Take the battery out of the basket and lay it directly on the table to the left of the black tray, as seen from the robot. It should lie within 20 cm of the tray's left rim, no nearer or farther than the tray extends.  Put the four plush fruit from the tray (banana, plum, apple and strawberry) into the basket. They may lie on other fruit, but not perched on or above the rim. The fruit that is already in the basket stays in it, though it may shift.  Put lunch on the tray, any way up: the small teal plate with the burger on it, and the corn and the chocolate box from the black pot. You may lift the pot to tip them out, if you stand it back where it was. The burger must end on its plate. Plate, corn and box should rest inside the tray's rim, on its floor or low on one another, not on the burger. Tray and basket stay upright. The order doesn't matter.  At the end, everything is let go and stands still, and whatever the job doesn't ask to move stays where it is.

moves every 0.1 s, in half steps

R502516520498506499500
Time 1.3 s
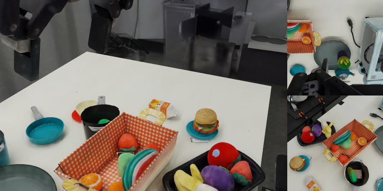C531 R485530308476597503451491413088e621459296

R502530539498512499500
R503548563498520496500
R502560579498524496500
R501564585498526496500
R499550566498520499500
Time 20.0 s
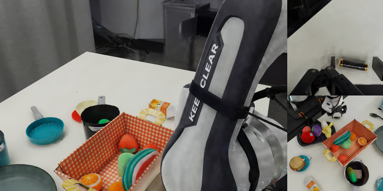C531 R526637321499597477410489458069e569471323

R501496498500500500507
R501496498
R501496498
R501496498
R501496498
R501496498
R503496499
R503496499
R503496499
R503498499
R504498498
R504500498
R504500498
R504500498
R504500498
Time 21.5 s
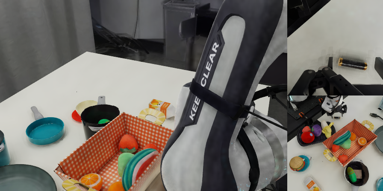C531 R526637321499597477410489458072e569471322

hold
hold
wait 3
R500474500
R500448500
R503410525507500500500
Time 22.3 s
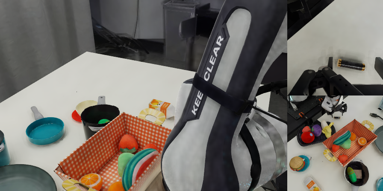C531 R526634320499597476410489457072e573469320

R506380551514500500500
R515376590522500499500
R522382615524502499500
R526410620523502498506
R526436616520504498506
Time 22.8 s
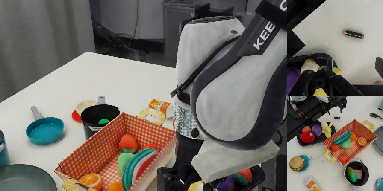C531 R526614336499599486411493455076e592460312

R523456609517504496505
R518476584512502496500
R514482580512502496500
R506486577511502497500
R503486578511502497500
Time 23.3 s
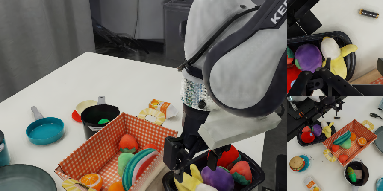C531 R530609350499600493411496455078e598459311

R502488572509502496500
R500490564509502496500
R498492556507502497500
R498500548507502497500
R499506542507500497500
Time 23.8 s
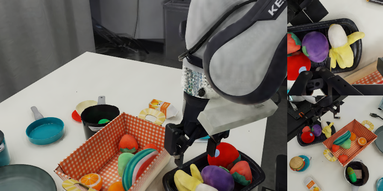C531 R531607357499600497410497456078e598459312

R499512539507500497500
R497516538507500497500
R496520540507502497500
R493522541507502497500
R491520537
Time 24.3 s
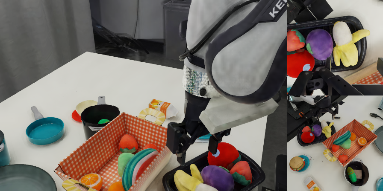C531 R532608359500600498411499455078e598459313

R488518535
R487516532
R486514529
R488514530
R489512529
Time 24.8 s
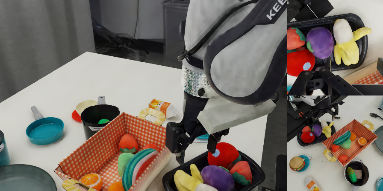C531 R531608361500600499411500455078e597459314

R490512524
R492510516
R495506508
hold
hold
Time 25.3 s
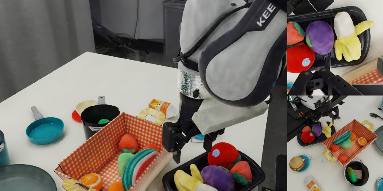C531 R530610364501600500410501456078e594460316

R502496497
R502496497
R502496497
R502496497
R502496497
R502496497
R502496497
R502496497
R503498495
R505498496
R505500496
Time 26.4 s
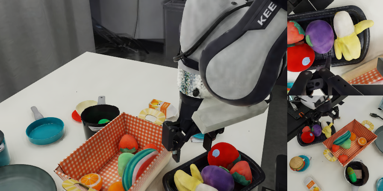C531 R530610364500600500410500456078e594460316

R503500495
R502500497
hold
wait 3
R496504502500492500500
R494508506500484500500
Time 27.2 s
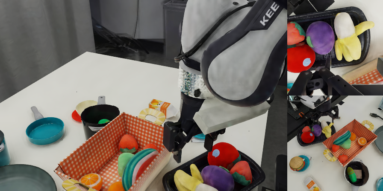C531 R531610363500600500411501455078e594460316

R494514510500472500500
R490522515497462501500
R488534519497466501500
R486546522499472502500
R486562522499482502500
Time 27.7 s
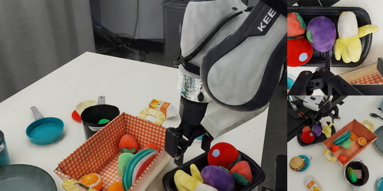C531 R530612363500600501419501441078e592461318

R489576521497488501500
R489584521498492499500
R489586521498494499500
R489570521
R489562521
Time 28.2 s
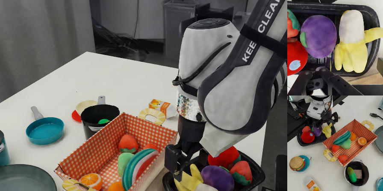C531 R530623364500600500421500439078e584465325

R488554519
R488548519
R491538518
R491536518
R491534518
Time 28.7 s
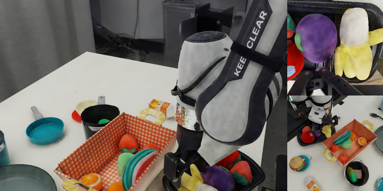C531 R530629364500600499421500439078e579468329

R489534517
R490536515
R492532516
R493526515
R492520516
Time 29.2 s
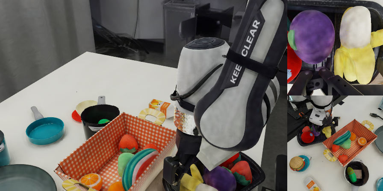C531 R530632364500600499421500439078e576470331

R492516516
R492516516
R493514515502498501460
R494510513500498500460
R496506510500498500460
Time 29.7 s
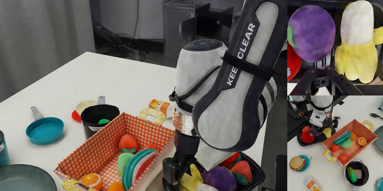C531 R529633365500600500421500439063e575471332

R498500506500498500460
R501498503500498500460
R502498501500498500460
R502498501500498500460
R502498501500498500460
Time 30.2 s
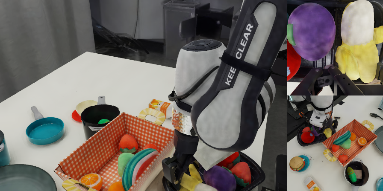C531 R529633366500600500421500439057e575471332

hold
hold
hold
hold
hold
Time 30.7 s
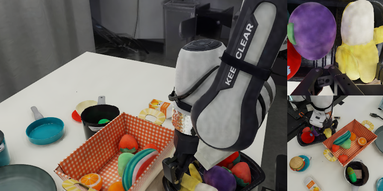C531 R529633366500600500422500438057e576470332

R500474500
R500450500
R500408500500494500490
R504372498498486499490
R498348499498472499490
R493336500498462499490
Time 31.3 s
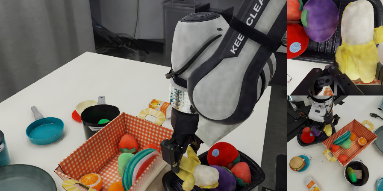C531 R527618369500600501428501430057e584465325

R474348512498454499490
R455364523497452501490
R437406533496454500490
R425446540494458498490
R423476539494464498490
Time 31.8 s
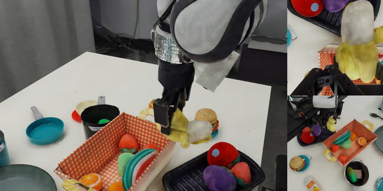C531 R518596376499600503452502412057e594460317

R420504541492466497490
R416522544492464497490
R413530544493466496490
R413540544493466496490
R413548544493464496490
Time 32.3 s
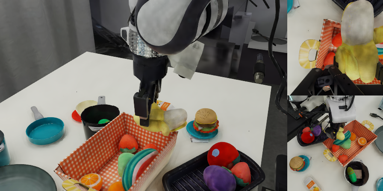C531 R504599384499600503473502404057e584465325

R418550543493464496490
R428564540495464497490
R438574534495464497490
R450576527495468497490
R459560519497476498490
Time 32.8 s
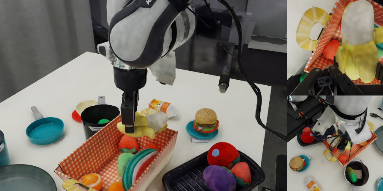C531 R495610391501600501494501400057e573473335

R468552513498482499490
R476544508499488502490
R481540504499490502490
R483536501498492503490
R486530500498494503490
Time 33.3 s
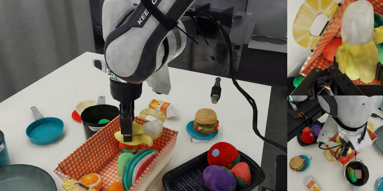C531 R493618392502600500502500400057e568478339

R486524500
R486522500
R487522499
R487522499
R487522499
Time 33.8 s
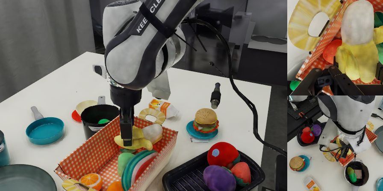C531 R493621392501600500503500400057e567480341

R487518499501500503522
R487512499501500503522
R489510498499500502522
R489508498499500502515
R489506498499500502506
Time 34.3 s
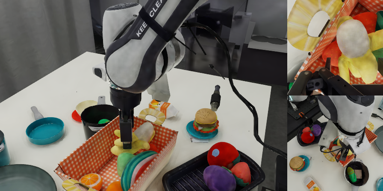C531 R492622393501600500504500400079e566481341

R489504498
R490504496
R494502498
R496502500
hold
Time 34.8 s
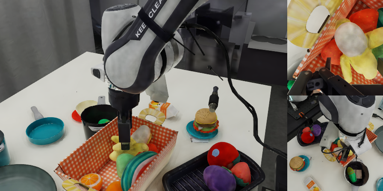C531 R491623392501600500504500400078e566482342

hold
hold
hold
hold
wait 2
R501476498
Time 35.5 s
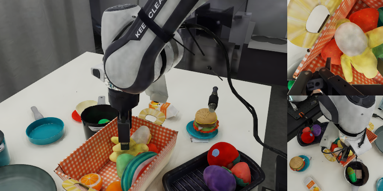C531 R491623392500600500504500400078e566481342

R501454498500502500500
R512430496500518500500
R528412494500532500500
R556412486497544498500
R580420477497550498500
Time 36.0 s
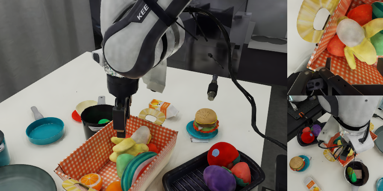C531 R491613394499600502489502401078e570477339

R602438472495554497500
R615452468495556497500
R619464464494556498500
R619472461494556498500
R617478460494558501510
